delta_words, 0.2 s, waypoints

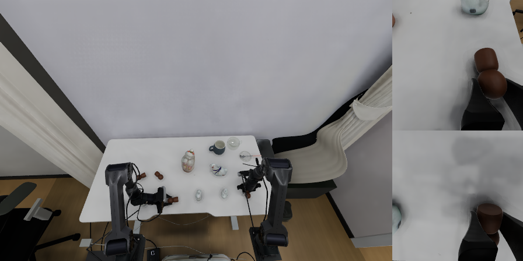R 330 1040 341, 0 100 -6, 99 1 11, 31. L -158 1042 280, 73 67 11, 15 0 -99, 35. Camera 1057, 0 78 63, 100 -1 0

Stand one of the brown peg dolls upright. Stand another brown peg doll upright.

R left 1 up 12 away 2 tipaway 1 close 31 L up 21 tipaway 1 tipleft 1 close 35
